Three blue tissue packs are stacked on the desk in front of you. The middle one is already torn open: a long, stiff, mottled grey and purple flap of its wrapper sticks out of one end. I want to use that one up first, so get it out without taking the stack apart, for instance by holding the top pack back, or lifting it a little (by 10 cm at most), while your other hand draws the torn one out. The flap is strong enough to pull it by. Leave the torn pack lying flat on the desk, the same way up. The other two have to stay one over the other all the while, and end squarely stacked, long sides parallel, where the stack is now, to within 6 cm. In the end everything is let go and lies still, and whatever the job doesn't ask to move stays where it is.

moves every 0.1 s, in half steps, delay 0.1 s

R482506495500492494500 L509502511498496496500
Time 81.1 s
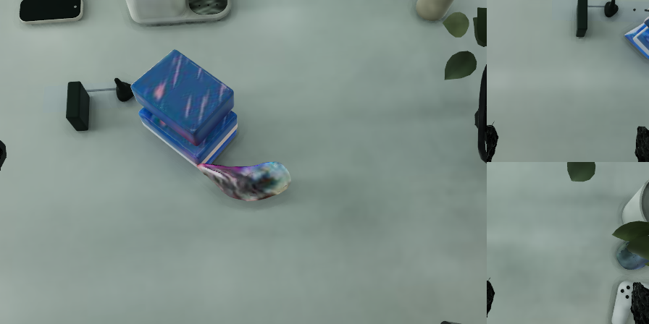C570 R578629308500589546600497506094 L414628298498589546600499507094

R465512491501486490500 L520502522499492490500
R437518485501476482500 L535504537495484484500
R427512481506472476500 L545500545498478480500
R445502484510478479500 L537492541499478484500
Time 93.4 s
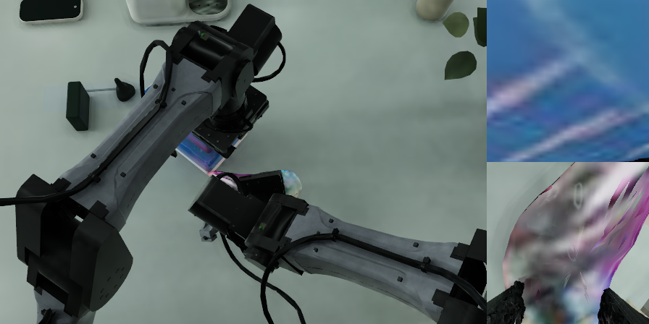C570 R506689306509579561479442578049 L492676324508599509562488578058

R515486487 L500494500
R513484487 L500494500
R513484487 L500494500
R513484487 L500494500
R513484487 L500494500
R513484487 L500494500
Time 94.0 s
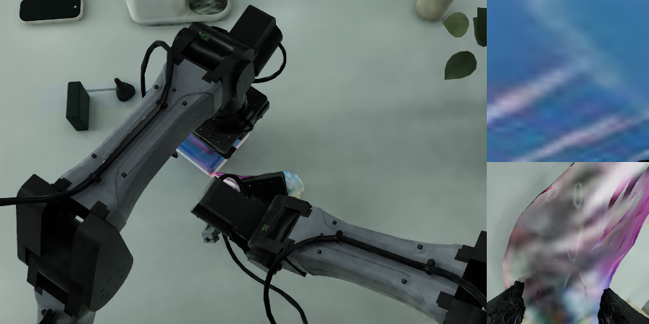C570 R507689305509579561479442579049 L493676324507599509561489578058

R511486489 L500494500
R507490492 L498494500
R504492498 L498494500
R502494500 L498494502
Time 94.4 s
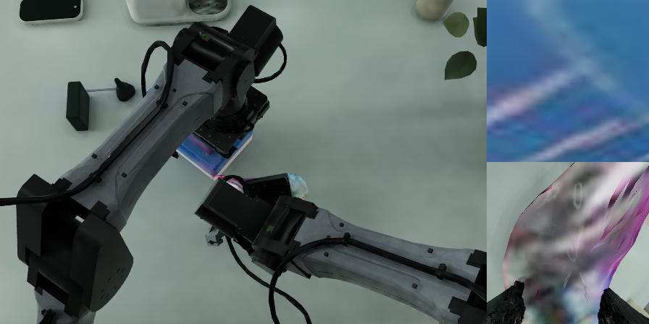C570 R508688304509580559478443580049 L493676324508599509561488578058

R502494500 L500492502
R500494500 L500492502
R500494500 L500492502
R500494500 L500492502
R502494500 L500492502
R502494500 L500492502
R502494500 L500492502
R502494500 L500492502
R502494502 L500492502
R502494502 L500492502
R500494502 L500492502
R500496502 L500494502
R500496502 L500494502
R500496502 L500494502
R519496487 L500492502
R536496473 L500492502
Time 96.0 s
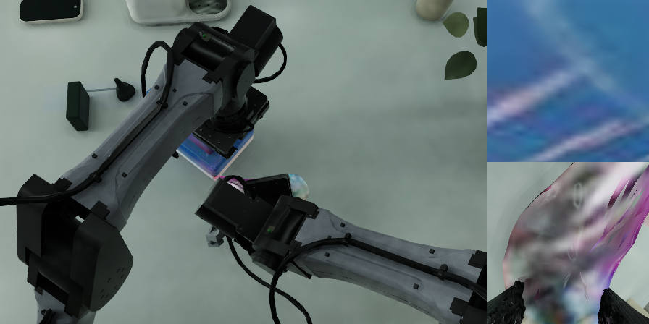C570 R509688303509580559478444580049 L493676324508599509561488578058

R555496456 L500492502
R560498448 L500492502
R556500450 L500492502
R552508454 L500498500
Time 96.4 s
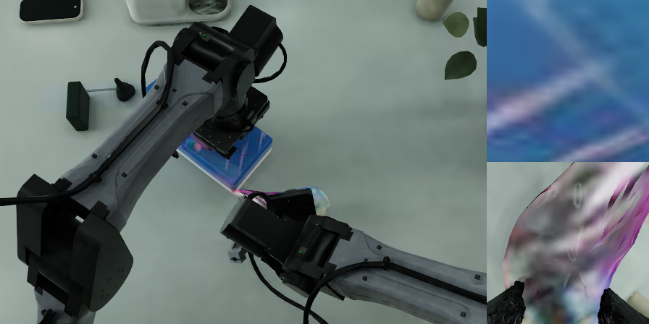C570 R518688296508580559478444580049 L493676324508599509561488578058

R547512461 L500504498
R536512473 L500506498
R515512489506502502490 L500520498
R494510502509502509490 L500530496
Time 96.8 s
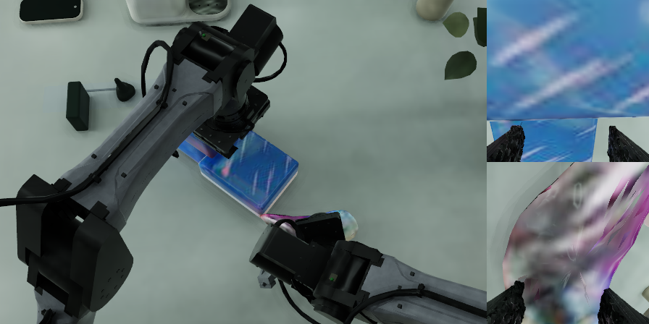C570 R529692288513582555474449582049 L493676324508599509561488578058

R483506511513504513490 L500534494
R475498516515504515490 L502522498
R475500516515504513490 L504516500
R475502518515502513490 L504514498
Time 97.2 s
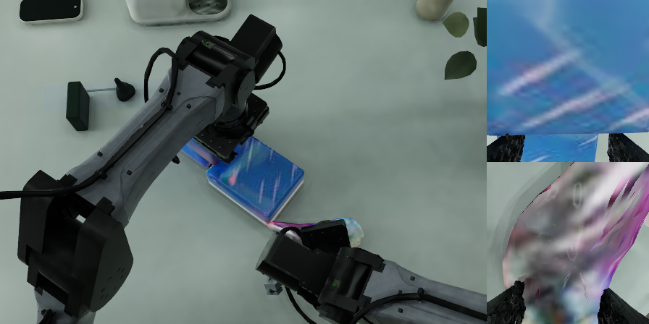C570 R531695286514583555474450582049 L493680324508599508561489578058

R475504518513502511490 L502518496
R475506518513502511490 L502518494
R475508518513502509490 L504516496
R475508518511502509490 L504514496
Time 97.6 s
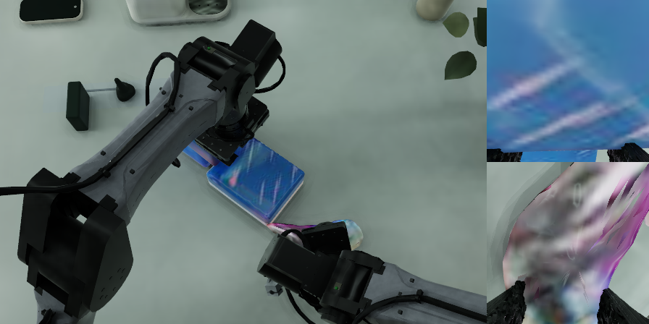C570 R531696286513582555475449582048 L493683324508599508561489579058

R475504518511502509490 L504508496
R475500518512500507490 L502504494
R477500518512500507490 L502502494
R477500518512500507490 L501502492
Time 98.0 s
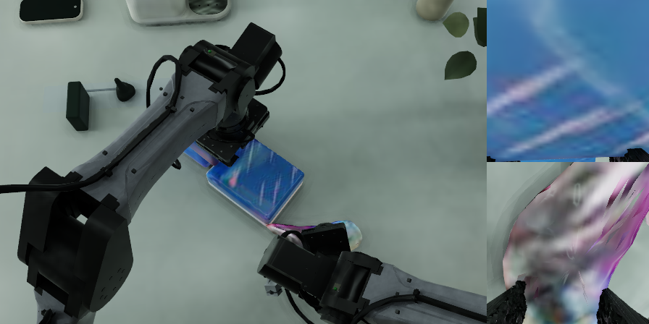C570 R531697286513582555475449582048 L493685324508599508561488579058

R477498518512500507490 L501502492
R477498518512500507490 L501502492
R477498518512500507490 L501502492
R477498518512500507490 L501500492
R477496518512500507490 L501502492
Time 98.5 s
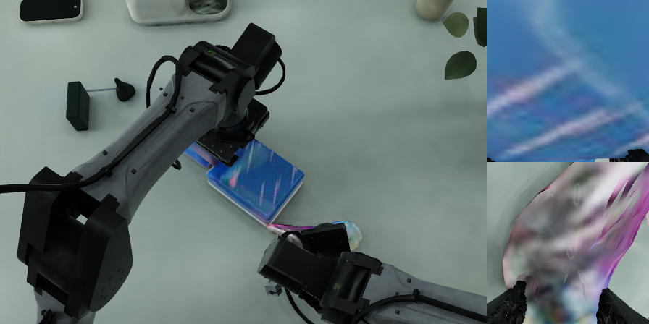C570 R531697286513582555475449582047 L493685324508599509561488579058

R475496518512500507490 L501502492
R477496518512500507490 L501500492
R477496518512500507490 L501500492
R477496518512500507490 L501500492
R475496518512500507490 L501500492
R477496518512500507490 L501500492
R477496518512500507490 L502500494
R479494516512500507490 L502500494
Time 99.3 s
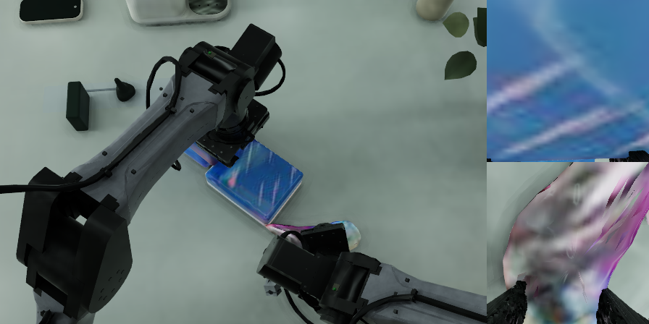C570 R531698286512582555475448582047 L493685324508599509561488579058

R479494516512500507490 L500500494
R479494516512502507490 L500500494
R479494516512502507490 L500500494
R479494516512502507490 L500500496
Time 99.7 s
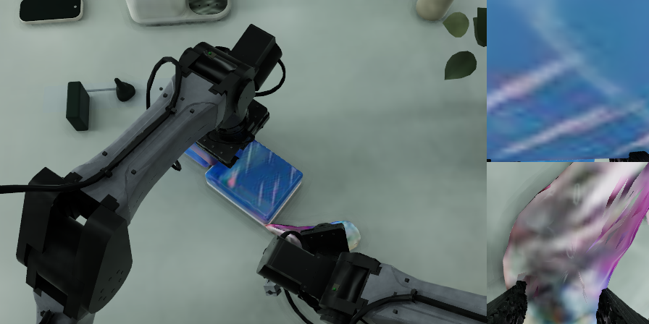C570 R530698286512582556475448582047 L493685324508599509561488579058

R481492519512500505490 L500500496
R481492519512500505490 L500500496
R481492519512500505490 L500500496
R481492519512500505490 L500500496
R489496509506500502490 L494500502
R500498500500500500490 L487500507
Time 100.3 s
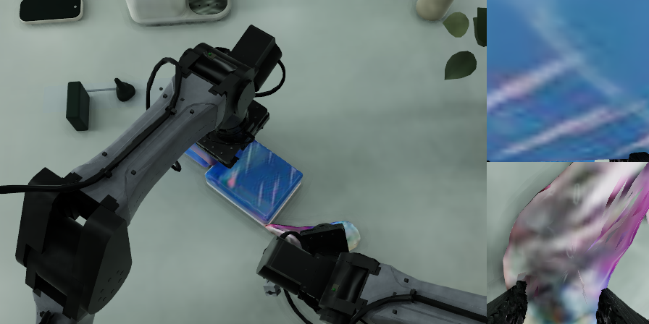C570 R530698286512582556476448582047 L493685323508599509561488579058

R504496498 L479500516
R506496496500500502490 L470502522
R504496496 L472502520
R511494491 L472500522500504502500
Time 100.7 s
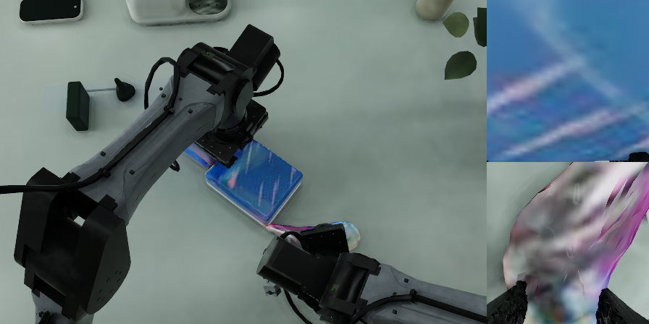C570 R531698286512582556476448582047 L492685324508599509560488579058

R511494489500500506490 L475502518
R515494487 L479500518
R511494487 L479500516
R509496487 L481500517
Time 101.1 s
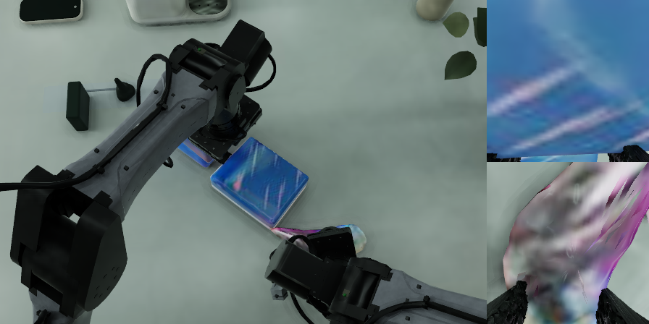C570 R533698284511582556476448582047 L490685326508599510561487578058

R509496487 L481502517
R509496487 L481502515
R505496490 L483502513
R500496494 L485502511
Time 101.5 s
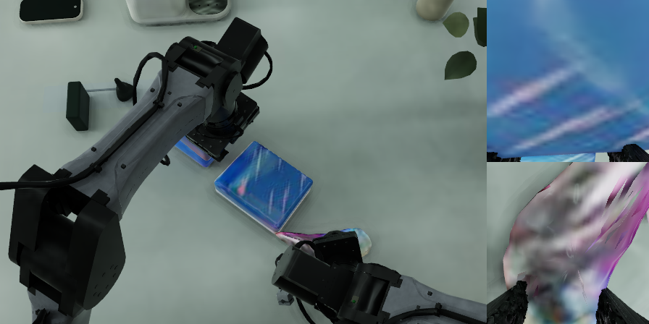C570 R535698283511582556475448582047 L489685326508599510561487578058

R498496498 L487502511
R498496498 L487502511
R498496498 L487502511
R498496498 L487502511
R498496498 L487504511
R498496498 L487506507
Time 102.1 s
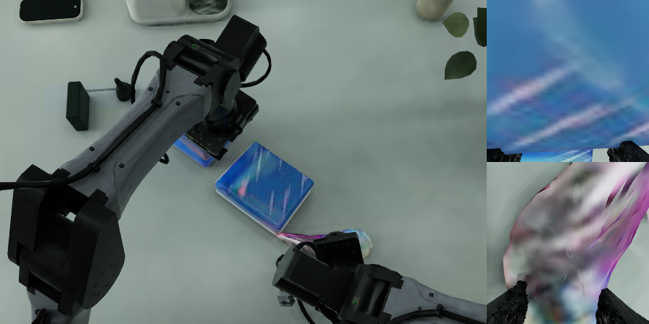C570 R535698282511582555475448582046 L489684327509599511561486578058

R498496498 L488510501
R496498500 L490510501
L490510501
R496498502 L490510501
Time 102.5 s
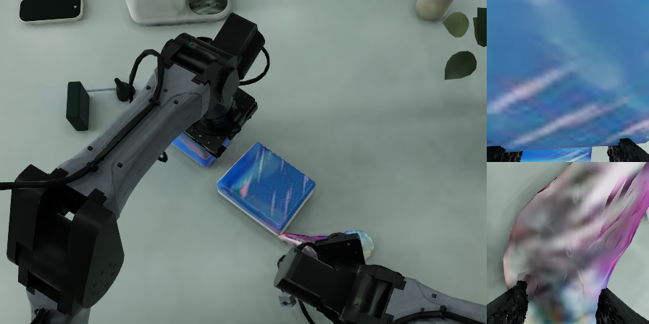C570 R536698282511583555476449582046 L489684328509599511561486578058

R496498502 L490512501
L490510501
L490512499
R496498502 L492512499
L492512497
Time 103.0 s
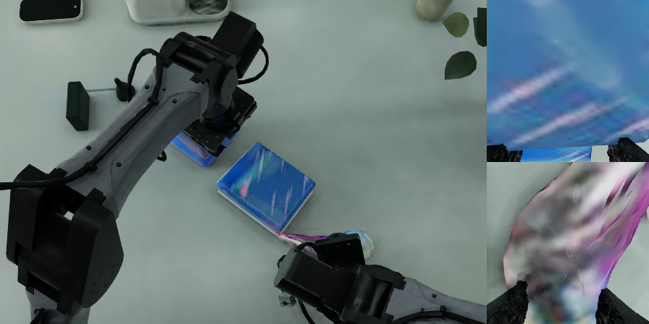C570 R535698282511583555476449582046 L488683328509599511562486577058

L492512497
R496498502 L492512497
L492512497
L492512497
L494512498
L496512498
L498514498
L498514498
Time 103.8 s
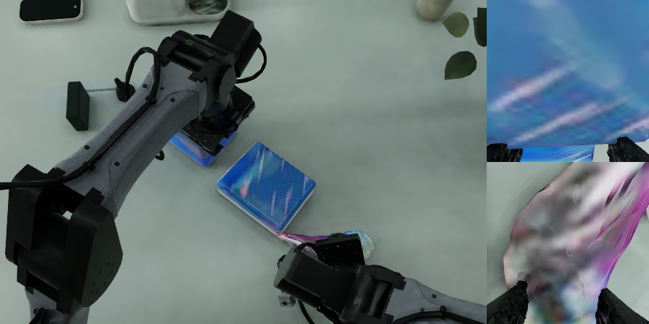C570 R535698282511583555476449582046 L488683328509599511562486577058

L500514498
L496516502
L492516505
R498498502500500502517 L492516505
R498498502500500502517 L496516504
R498498502500500502512 L498518500
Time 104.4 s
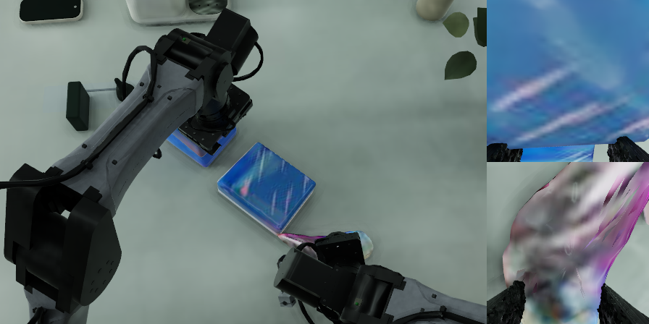C570 R535698282511583555477448582056 L487683329509599511562486577058

L500518498
L502518498
L502518498
R499492492498500498510 L509506493
R497480486498500498510 L515494487
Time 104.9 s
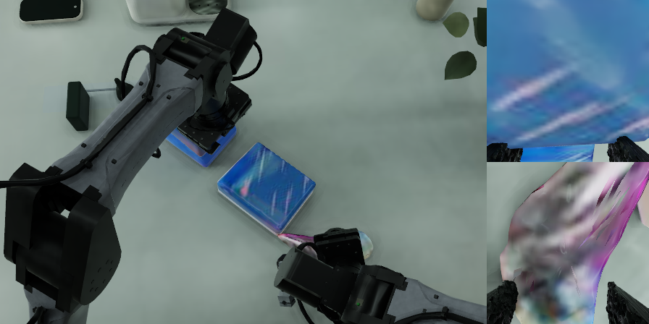C570 R535697282510583555477448582065 L487683329509599511562486577058

R496454474498500498513 L521472482
R499432464498500496509 L524456478
R509412459498502494511 L524438476498498500500
R519402455497504488507 L522432474500498500500
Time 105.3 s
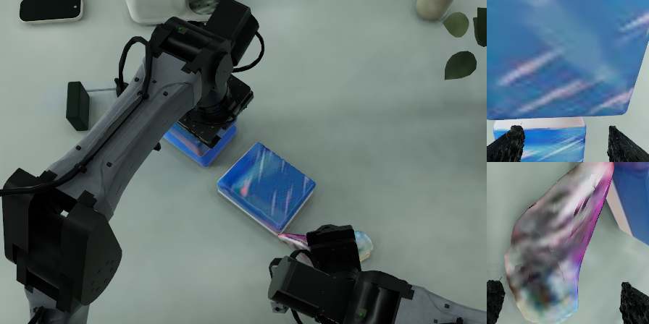C570 R530689279504583556479446581082 L488676329510599513562484577058

R532432468497506484500 L514460473
R542466481497506482500 L508484477
R547496489498506478500 L506502478494498504500
R538500495499502482500 L507502484
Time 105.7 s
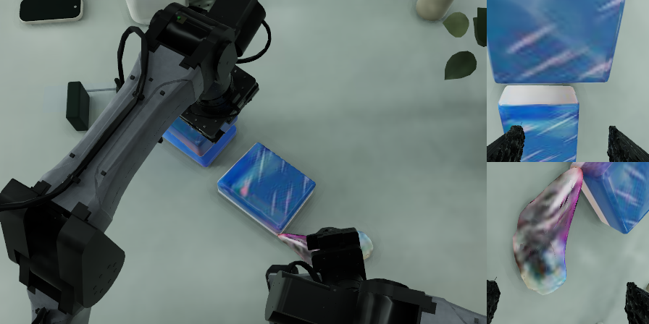C570 R529679275504583555480447582086 L489669328510599513562484577058

R528498498501502486500 L511500489
R524498498503500488500 L513500491
R522498500503500488500 L513500493
R522498500503500488500 L513502493
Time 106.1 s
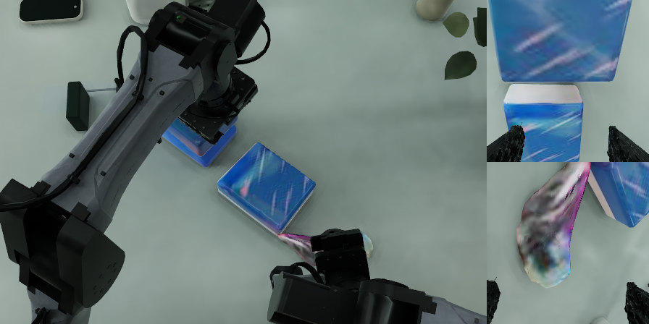C570 R530679275506584554480447583086 L489669327509599512562485577058

R522498500503500488500 L513502493
R522498500503500488500 L513502493
R522498500503500488500 L513502493
R522498500503500488500 L513502493
R522498500503500488500 L513502493
R518498499501500490500 L513502493
R514500499501500492500 L513502493
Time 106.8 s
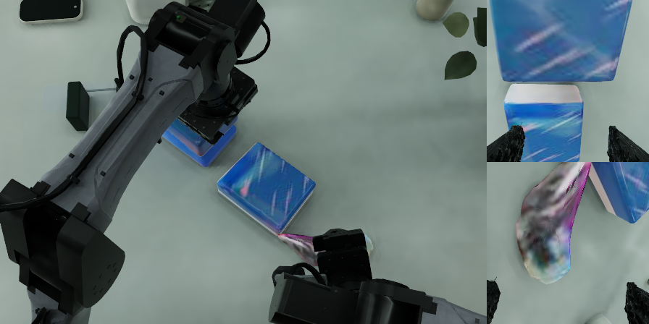C570 R532679275508583555479448582086 L489669327509599512562485577058

R508500499 L513502493
R504500500 L508502495
L504502498
hold
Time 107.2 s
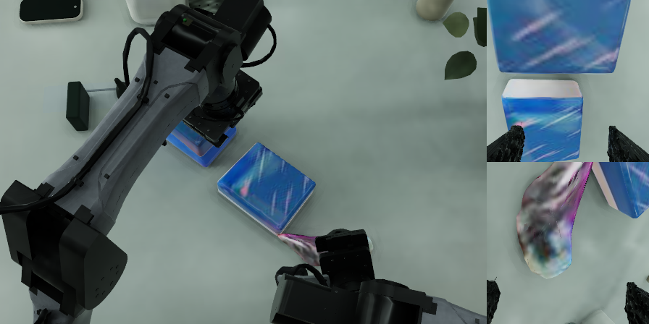C570 R533679275509583555478448582086 L490669326509599512562485577058

hold
hold
hold
hold
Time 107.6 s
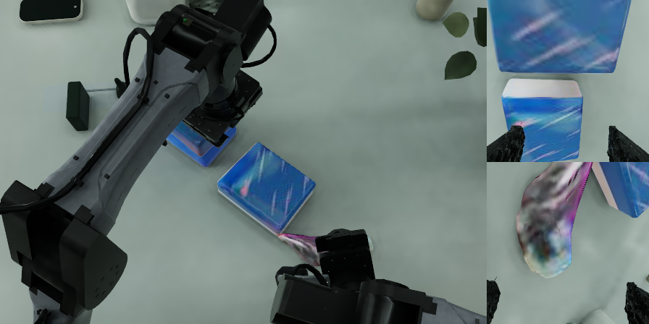C570 R533679275510583555478448582086 L490669326509599512562485577058

hold
hold
hold
hold
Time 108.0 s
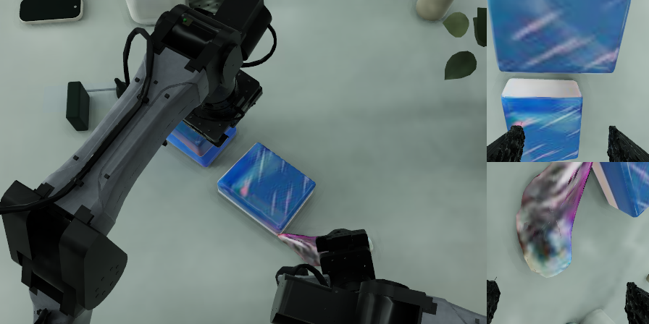C570 R533679275510583555477448582086 L490669326510599512561485577058

hold
hold
hold
hold
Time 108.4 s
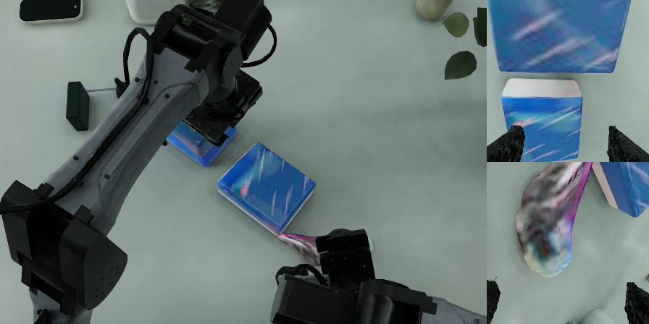C570 R533679275510583555477448582086 L490669326510599512561485577058

done
